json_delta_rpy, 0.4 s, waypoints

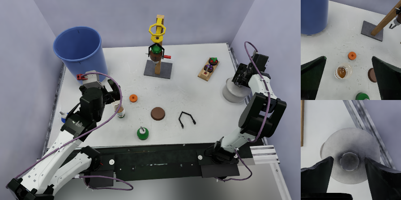R 371 -490 120, 57 -31 -76, -49 -87 0, 64. L 272 200 274, 95 -8 -29, 0 -96 27, 91. Camera -158 35 957, 47 -2 -88, -5 -100 0

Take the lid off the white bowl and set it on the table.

{"right": {"grip": 0.11}, "left": {"position": {"x": 0.0, "y": 0.0, "z": 0.1}}}
